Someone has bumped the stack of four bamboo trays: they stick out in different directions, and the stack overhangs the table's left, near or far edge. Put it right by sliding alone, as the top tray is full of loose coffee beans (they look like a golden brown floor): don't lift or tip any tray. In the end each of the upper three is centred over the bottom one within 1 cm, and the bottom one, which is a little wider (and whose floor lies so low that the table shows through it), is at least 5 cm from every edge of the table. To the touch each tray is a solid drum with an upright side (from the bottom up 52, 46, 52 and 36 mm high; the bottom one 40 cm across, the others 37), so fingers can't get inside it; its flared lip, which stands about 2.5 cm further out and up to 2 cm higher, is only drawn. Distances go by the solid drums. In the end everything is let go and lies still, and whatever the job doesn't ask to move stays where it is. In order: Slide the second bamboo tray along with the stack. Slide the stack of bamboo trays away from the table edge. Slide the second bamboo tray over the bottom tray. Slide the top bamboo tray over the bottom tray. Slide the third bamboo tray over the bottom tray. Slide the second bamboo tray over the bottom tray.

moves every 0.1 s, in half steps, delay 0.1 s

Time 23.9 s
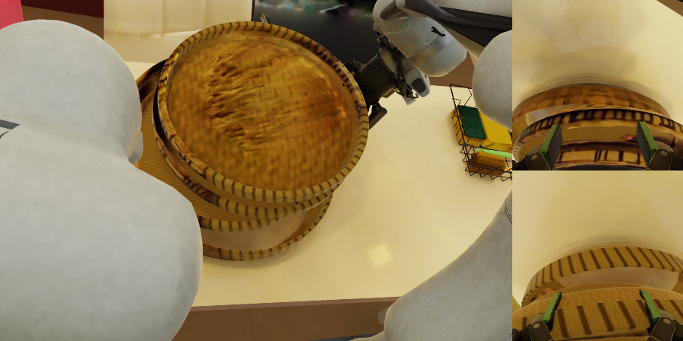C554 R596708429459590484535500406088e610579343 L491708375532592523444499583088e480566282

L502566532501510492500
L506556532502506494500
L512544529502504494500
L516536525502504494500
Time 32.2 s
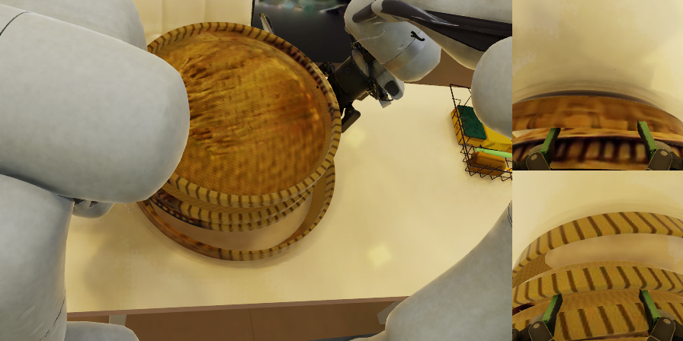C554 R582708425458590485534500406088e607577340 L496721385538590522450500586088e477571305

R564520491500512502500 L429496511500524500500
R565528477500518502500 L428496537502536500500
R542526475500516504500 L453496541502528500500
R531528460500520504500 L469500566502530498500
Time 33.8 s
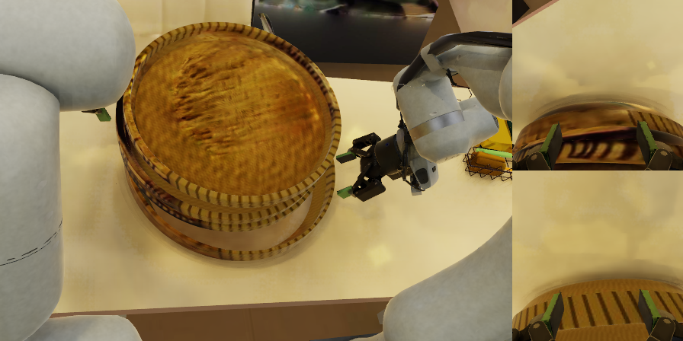C554 R604728401448585503490498401088e614575337 L483716422542590487529500596088e466589332

R488504441506520498500 L538532580500532500500
R486506439504518498500 L543532575500530500500
R486502445504518496500 L547534565500528500500
R484500449504518496500 L548532559500526500500
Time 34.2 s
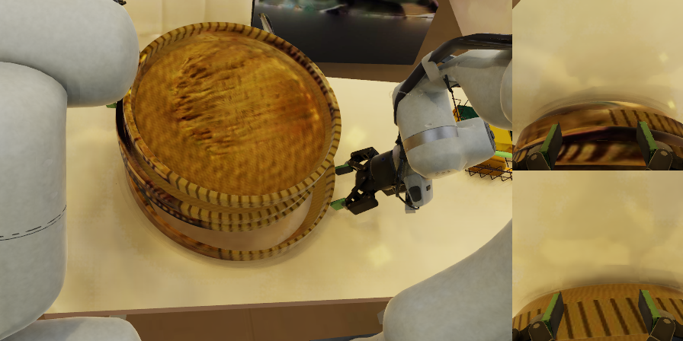C554 R602730396447584508482498402088e613575336 L486716428539590481542501591088e467595338

R487500453504516496500 L546532553500522500500
R489498455504512496500 L539530547500518500500
R495494462504510494500 L531530538500514498500
R496492466502508494500 L528530532502510498500
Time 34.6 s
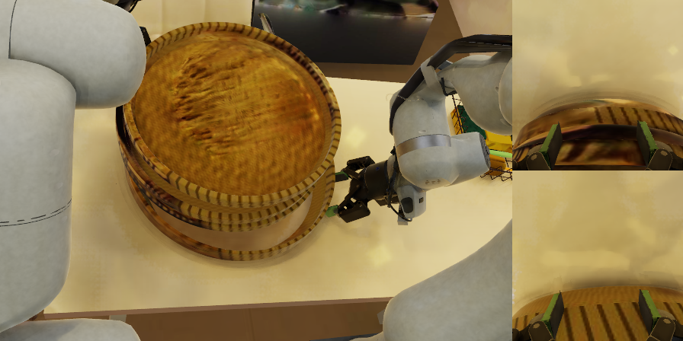C554 R599733392446583512476498403088e613575336 L491716433537590477551501586088e468600342

R492490470502508494500 L528530526502510500500
R488492471502508494500 L532530522502510500500
R486492471502508494500 L536528522500510500500
R488494469502506494500 L538528521500510500500
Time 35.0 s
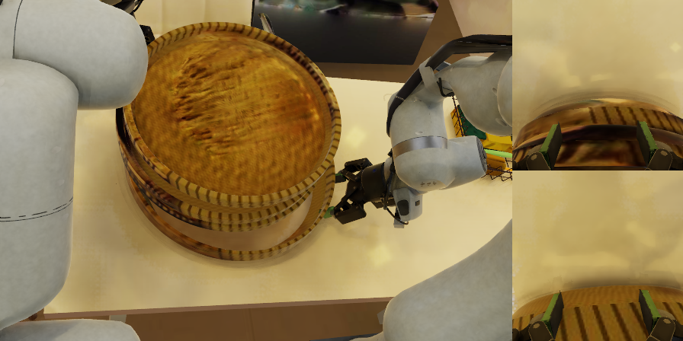C554 R597733392446583513473498404088e612575336 L493717434537590476554500584088e469602343

R494494468503504492500 L532528522500508500500
R502492470503504492500 L525530520
R506492472501504492500 L521530519
R508492471501504492500 L517530519
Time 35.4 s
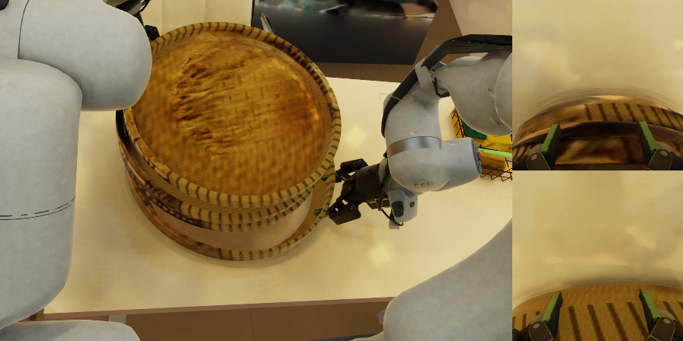C554 R595733392446583514473498404088e611575336 L494717434536590475556501583088e470603344

R508490471502504494500 L517528519
R508490471502504494500 L517528519
R504490474502502494500 L517526517
R503488482 L513520513
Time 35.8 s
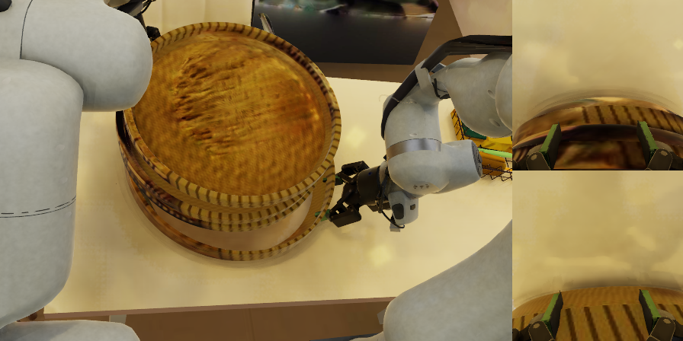C554 R596733389448584514472499404088e611574334 L496719436536590475557501582088e470605345

R499490490 L507512510
R500494498 L500502504
L496494500
R502504504 L496492498
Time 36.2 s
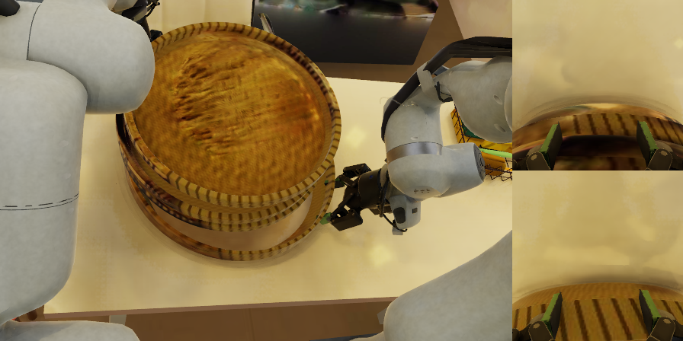C554 R596731388449585515472500404088e611573331 L497721437536590475557500582088e471607347

R502506504 L498492496
R502506504 L498494494
R502506504 L497494492
R502506504 L497494492
R502506504 L497496492
R502506504 L497496492
R502506504 L498496494
R500506504 L498498494
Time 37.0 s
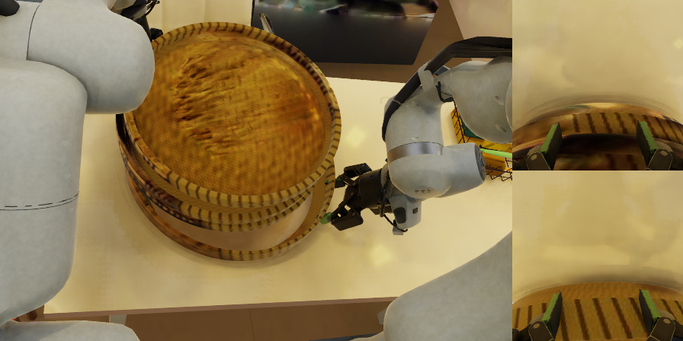C554 R596731388449585515472500404088e611572331 L497720438536590475557500582088e471607347

R500506504 L500498494
R500506504 L500500494
R500506504 L502500494
R500504502
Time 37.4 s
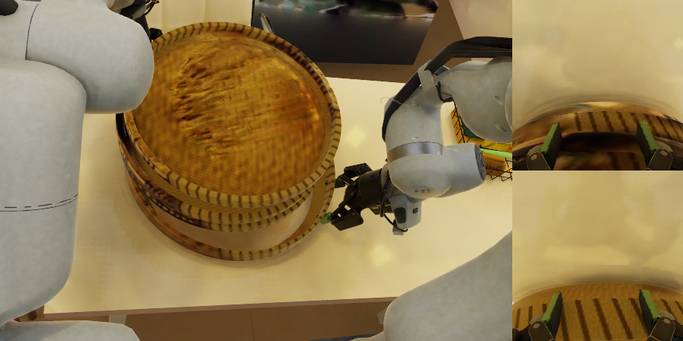C554 R596732388449585515472500404088e611573332 L496720437536590474557501582088e470607346

hold
hold
L500502504
L500502504
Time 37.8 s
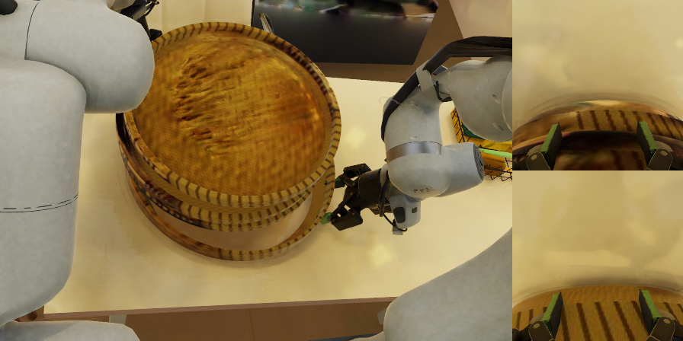C554 R596732388450585515472500404088e611573332 L496720436536590474557501582088e471606346

L500502504
R492498501 L506502502
R486498503 L512502499
R476498506 L520502495
R469498508 L527502490
R470498506 L531500486
R478500504 L531500484
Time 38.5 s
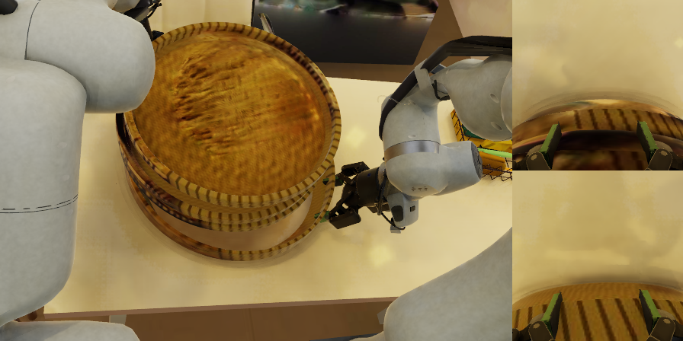C554 R594732389449585515472500404088e611573332 L498720435536590474557501582088e471606346

R488502501 L533498480
R492502501 L536498477
R494502500 L538498475
R494502500 L542498473
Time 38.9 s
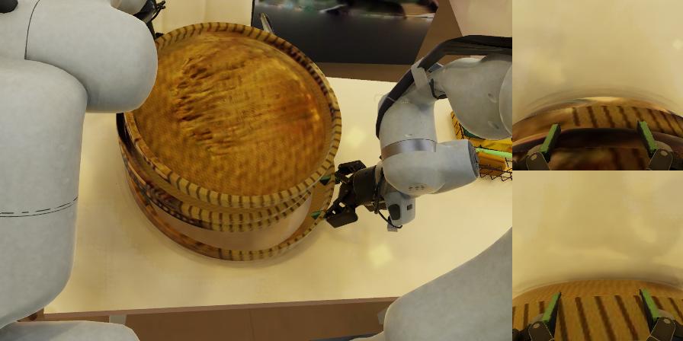C554 R593732389449585515473500404088e610573332 L500720434535591476557500582088e472603344

R494502500 L544500473
R496502500 L540500475
L540502477
L540502477
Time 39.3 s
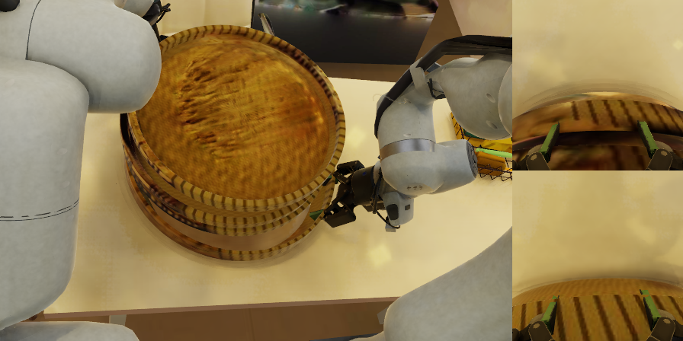C554 R592732389448584515472500404088e610573333 L502720433535591476557500582088e472602343

L542502475
L544502475
L540502477
L537502479
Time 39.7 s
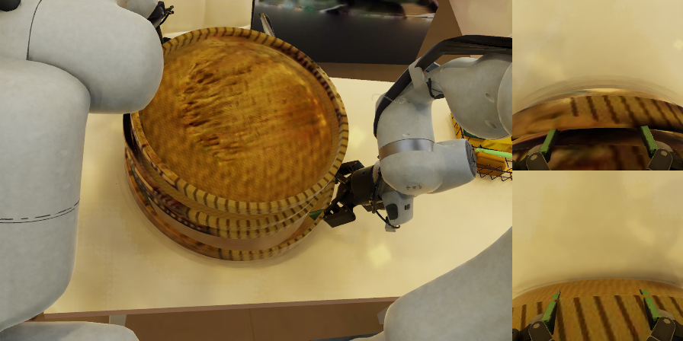C554 R592732389449585515472500404088e610573333 L504720432534591476557500582088e473601343

L533502484
L529502486
L529502486
L529502486
L527502486
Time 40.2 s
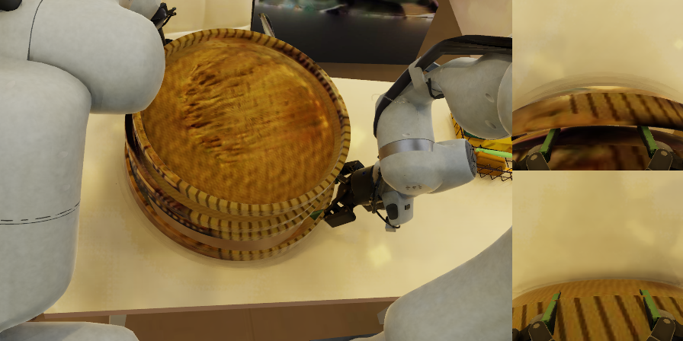C554 R592732389449585515472500404088e610573333 L505720431534591476557500582088e473601343

L525502488
L521500490
L516500493
L512498495
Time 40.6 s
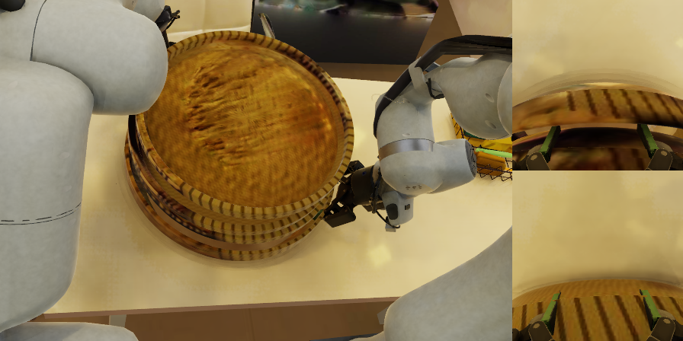C554 R592732389449585515472500404088e610573333 L507720430535590475557501582088e474600342

L508498497
L504498502
L502498502
L500498504
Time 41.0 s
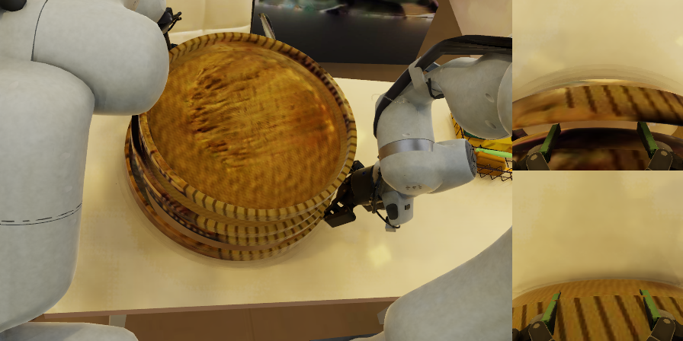C554 R592732389449585515472500404088e610573333 L508721429536590475557501582088e474600342

L500498504
L500498504
L498498504
L498498504
L498498504
L498498504
L498498504
R510500495 L491498509
R520500493 L481498515
R545488485 L458488533
R569476477500500498500 L433482549
R566474475 L433488547
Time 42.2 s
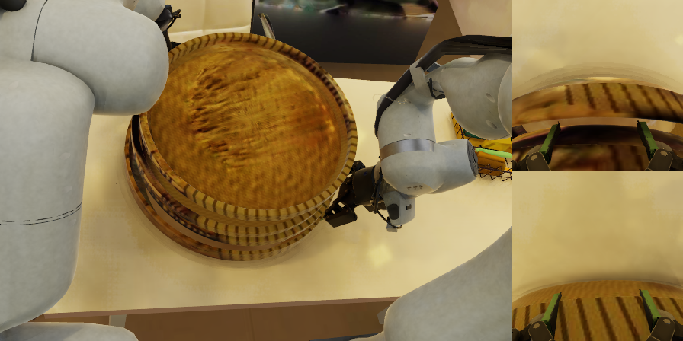C554 R596732389450586515471500404088e611573332 L507718430536590474557501583088e474600342

R554434474498500496500 L437472545
R534396474497500492500 L446460536
R518360477497500490500 L452442533
R510340477501500488500 L452428531
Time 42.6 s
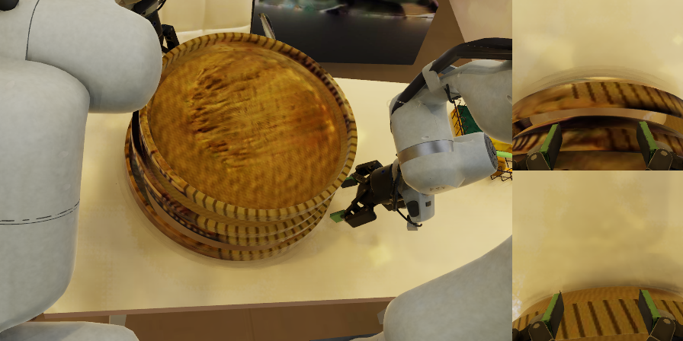C554 R603728389454588511471497404088e613571326 L502712434537589474556500583088e472600342

R508334473503500488500 L450418528
R514340465503500488500 L446414526
R515348459501500488500 L442414524500500506500
R521356456499498488500 L438416526501498508500
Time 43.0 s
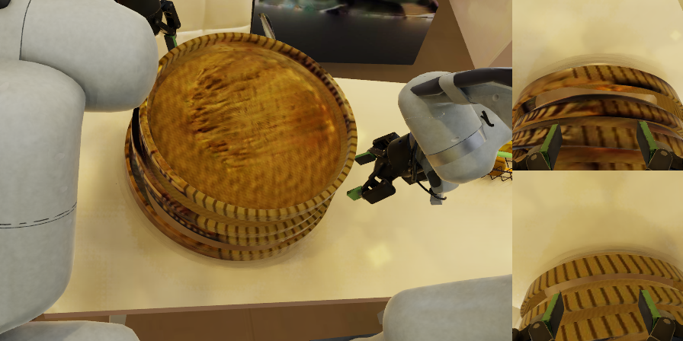C554 R604703390462592511471499404088e616566297 L500696437539589474558498581088e471599341

R521388458499498488500 L442438524501498508500
R519418461497498490500 L447458520501496508500
R516456465497498492500 L453486515499496510500
R514482467496498494500 L459502511499496510500
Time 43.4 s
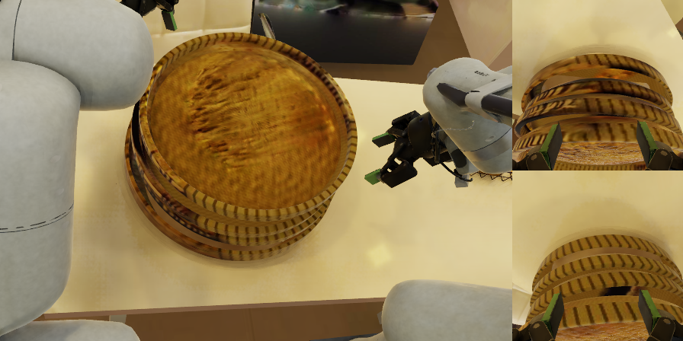C554 R605689389465593512471501404088e615568280 L498687439539588475558497581088e470597340

R514498469494498494500 L461510511499498510500
R514502469494498494500 L461514511499498510500
R514502471494498496500 L461514511499498510500
R514502471494498496500 L459514511501498510500
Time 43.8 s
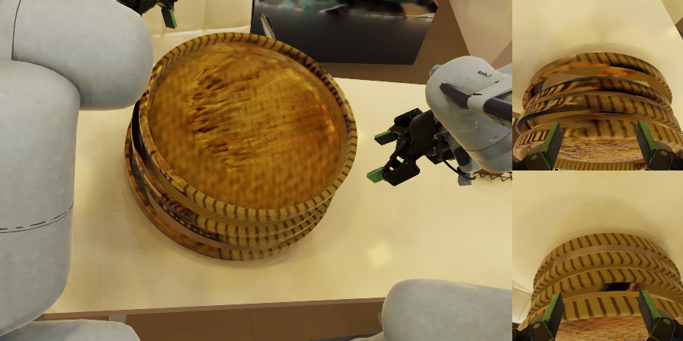C554 R606687388466593512471501404088e614568277 L497686439539588474558498581088e470597340

R512498475 L465514511501498508500
R507496483 L475512512500498506500
R501494490 L489510509
R498494496 L499508508
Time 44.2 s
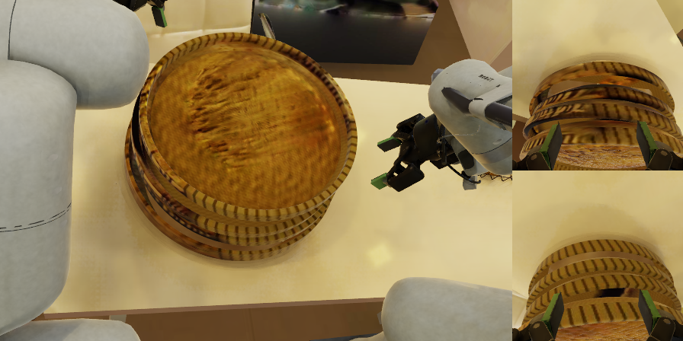C554 R607688385467594509471499404088e614569276 L492687440536590475557500582088e469598340

R498498498 L504504504
L506500502
L506498500
L504496500
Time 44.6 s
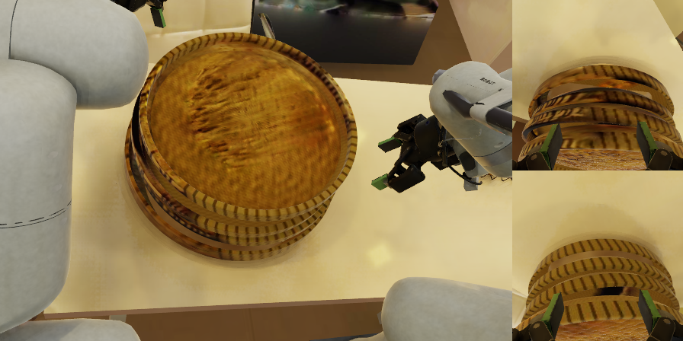C554 R607687385467594510471500404088e613569274 L492688440536590475557501582088e469599341

hold
hold
hold
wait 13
R500500504
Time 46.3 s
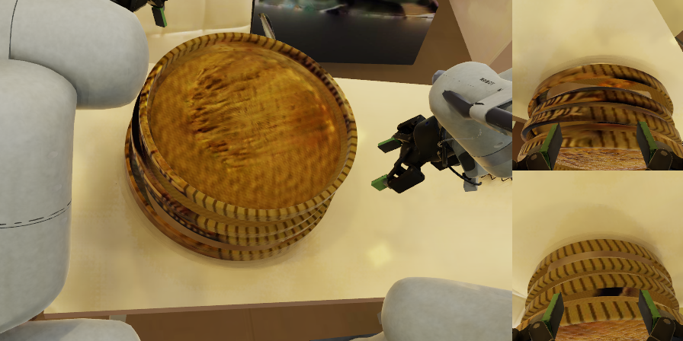C554 R607687384467594509471499404088e613569275 L493687440536590475557500582088e469599341

R500498504
R500498506
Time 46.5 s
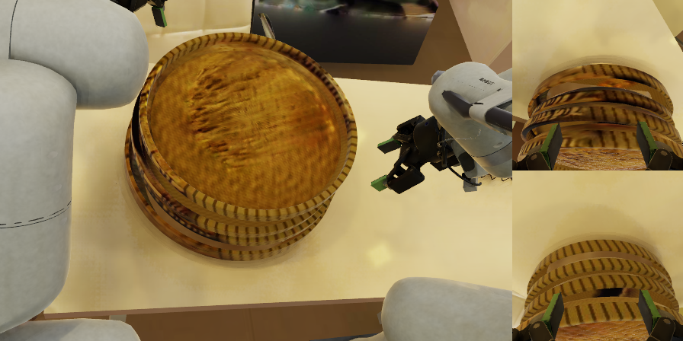C554 R607688384467594509471499404088e613569275 L493687441536590475557500582088e469599341

done
